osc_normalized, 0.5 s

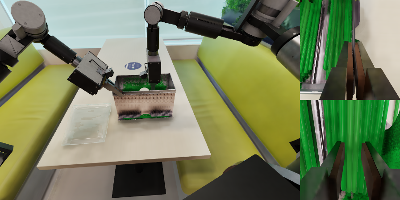R 593 -265 97, 0 0 -100, 93 -38 0, 15. L 559 -110 155, -26 -62 -74, -92 38 0, 2. Base. Head -27 40. Camera 127 -28 469, 70 -33 -64, -44 -90 -1

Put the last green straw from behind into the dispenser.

[0.063, -0.044, 0.577, 0.006, 0.038, 0.007, 1.00, 0.000, 0.000, 0.000, 0.000, 0.000, 0.000, 1.00, 0.000, 0.000, 0.000, 0.000, 0.000]
